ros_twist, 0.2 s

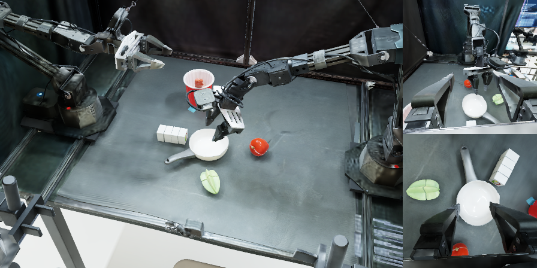R -51 21 109, -12 46 -88, 84 52 16, 49. L 8 168 295, 1 -100 -1, -100 -1 10, 67. Camera -858 -157 931, 68 18 -71, 25 -97 0

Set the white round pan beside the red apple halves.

right_twist: {linear: {x: -0.022, y: 0.070, z: -0.071}, angular: {x: -0.38, y: -0.04, z: 0.24}}
right_gripper: {position: 0.049}
left_twist: {linear: {x: 0.000, y: 0.000, z: 0.000}, angular: {x: 0.00, y: 0.00, z: 0.00}}
left_gripper: {position: 0.067}
